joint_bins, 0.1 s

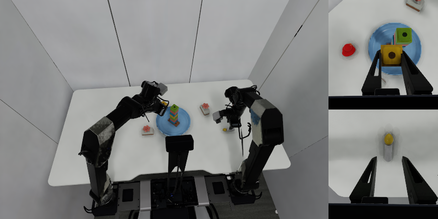R joints 3 107 -82 65 -2 -85, 279 -321 65, 0 -4 -100, 100 -3 0, 43. L joints -42 108 -101 37 -2 3, 342 25 191, 50 -50 -71, -70 -71 0, 31. Camera -151 44 878, 56 -3 -83, -7 -100 -1

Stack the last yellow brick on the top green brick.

126 128 130 126 128 126 109 127 129 128 127 129 127 49
